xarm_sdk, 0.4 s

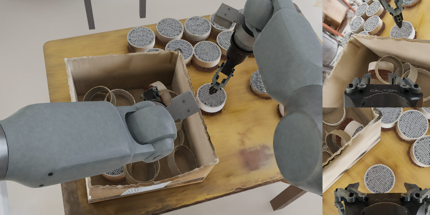R 708 -205 120, 8 14 -99, 86 -50 0, 101. L 623 -40 152, 68 -11 -72, -67 -51 -55, 40. Camera 169 3 870, 51 -5 -86, -1 -100 6
right.set_servo_cartesian([708.0, -204.9, 119.9, 179.8, -9.3, 59.8])
right.set_gripper_position(850)
left.set_servo_cartesian([622.8, -40.2, 152.1, -142.9, -24.9, -70.3])
left.set_gripper_position(334)

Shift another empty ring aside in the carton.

right.set_servo_cartesian([708.0, -204.6, 119.8, 179.8, -9.3, 59.8])
left.set_servo_cartesian([631.5, -38.6, 141.6, -142.7, -24.7, -70.1])
left.set_gripper_position(335)
